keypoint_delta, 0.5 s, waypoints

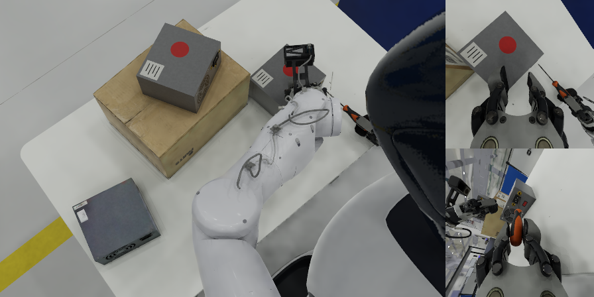R 360 1024 468, -71 1 71, 35 87 33, 24. L 200 954 528, 11 72 68, 99 -15 0, 38. Camera 1082, 0 93 36, 100 0 0

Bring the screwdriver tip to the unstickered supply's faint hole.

R479487487503521501494470494 L498444452477512501478526460
